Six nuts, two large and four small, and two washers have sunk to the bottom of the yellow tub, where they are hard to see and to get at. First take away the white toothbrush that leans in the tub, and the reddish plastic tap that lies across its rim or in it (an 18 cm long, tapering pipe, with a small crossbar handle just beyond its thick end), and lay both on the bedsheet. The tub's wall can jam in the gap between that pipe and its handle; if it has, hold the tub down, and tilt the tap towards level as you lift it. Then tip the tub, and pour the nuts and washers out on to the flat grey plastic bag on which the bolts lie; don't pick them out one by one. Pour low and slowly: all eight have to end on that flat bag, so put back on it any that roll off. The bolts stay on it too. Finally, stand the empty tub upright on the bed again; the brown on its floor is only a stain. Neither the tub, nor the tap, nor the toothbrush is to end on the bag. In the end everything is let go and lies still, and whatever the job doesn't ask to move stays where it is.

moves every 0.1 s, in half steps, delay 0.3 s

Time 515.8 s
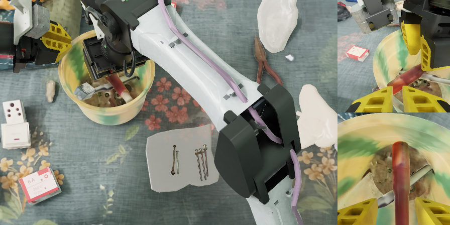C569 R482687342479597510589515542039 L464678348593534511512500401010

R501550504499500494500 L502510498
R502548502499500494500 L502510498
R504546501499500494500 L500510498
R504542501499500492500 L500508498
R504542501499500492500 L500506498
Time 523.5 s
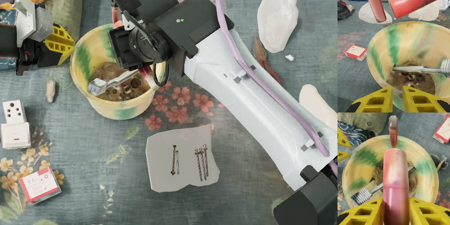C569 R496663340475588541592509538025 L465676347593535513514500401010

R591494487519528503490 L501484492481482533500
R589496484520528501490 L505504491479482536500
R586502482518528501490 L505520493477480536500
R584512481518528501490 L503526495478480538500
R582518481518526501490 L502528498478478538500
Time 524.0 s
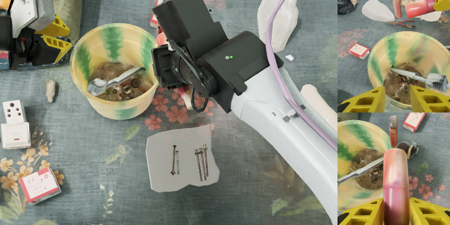C569 R514666335483586549597505525025 L466667344586547517521496402025

R580524479518526501490 L500526498480478538500
R573528478518524501490 L500520500484478537500
R568534479518524501490 L498516500486478539500
R563538478518522501490 L498512502486478539500
R561540478518522501490 L497510505488478538500
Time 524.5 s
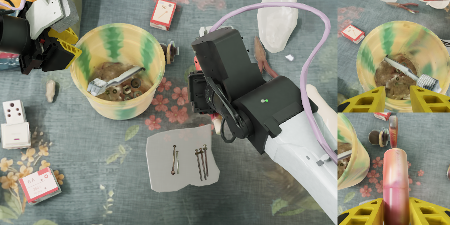C569 R529674328491584554599502513025 L469669341575564516531487406025

R561542478518522501490 L497510505488476538500
R560542480519522503490 L494512503488476538500
R560542480518522501490 L494510501488476538500
R557544479518522501490 L494508503488478538500
R557544479518522501490 L494510503488478538500
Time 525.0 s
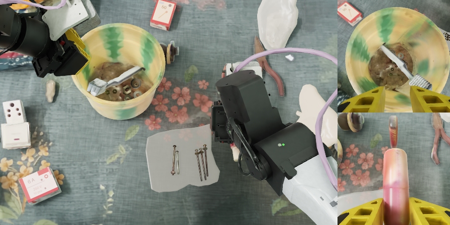C569 R540686320498581558600500504025 L473671339561578515542484411025

R554550481518520501490 L494514503486476539500
R550552484516520501490 L494524501482476541500
R541546491516516501490 L492532503482476539500
R526542500514512502490 L490534504482478539500
R516534510516510501490 L488532502484478537500
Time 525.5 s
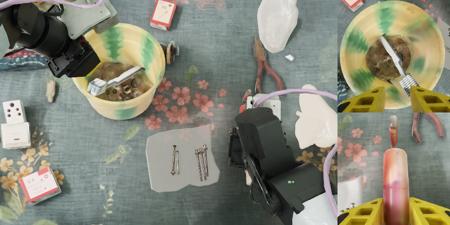C569 R551699312505579561600498494025 L476668337546588515553486416025

R508530515514508502490 L488526504485480535500
R508524515514506502490 L489524506489484532500
R506510513514506502490 L487524508492488528500
R506498513514506502509 L491526506489486532500
R506494511511506502500 L494524503487484534500
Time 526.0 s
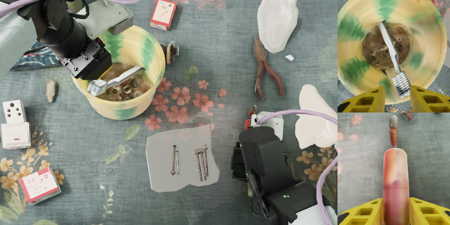C569 R553709311507579561600498491025 L478669335531595510563487423025

R507496507508506501500 L498524502486484537500
R509500503506506499521 L496526499486482539500
R511500502506506499521 L489526496484480541500
R508500501504506499513 L489526496484480541500
R508502499 L486524498487484534500
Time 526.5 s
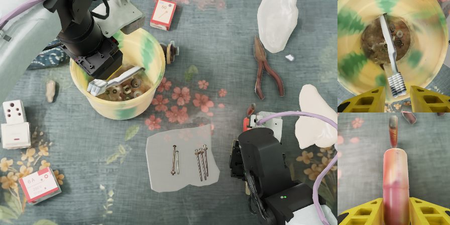C569 R553709312506576564600500491033 L481670334519598505569491428025

R504500499 L482524501490490528500
L476522502494494523500
L479520507497498519500
L483520509499498516500
L486520512500500514500
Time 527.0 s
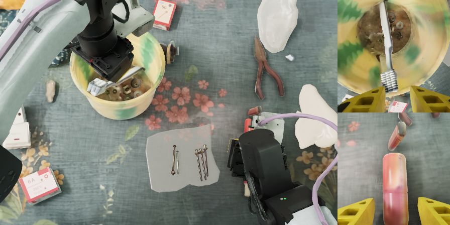C569 R554709312508575566599499488045 L482671333508600499575494435025

L490518512500500512500
L493512507501500508500
L497504505
hold
hold
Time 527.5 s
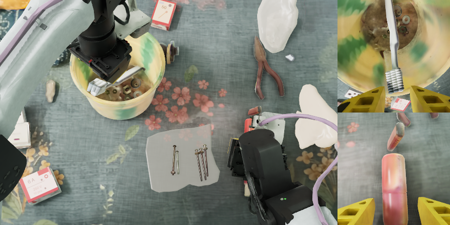C569 R554709312508575566599500488045 L480673334502600498576497435025

hold
hold
L509510507500496500500
L516522514500490500500
L519552519500488500500
L520572523502486500500
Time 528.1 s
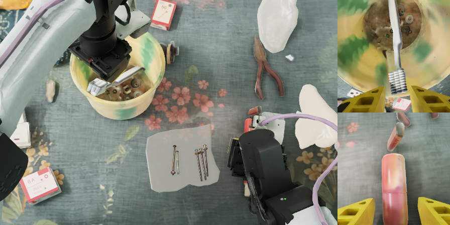C569 R554709312508575566599500488045 L480673334501600499576499436025

L513566518502488498500
L511562517502492498500
L509554517504496497500
L506552513
L506546509
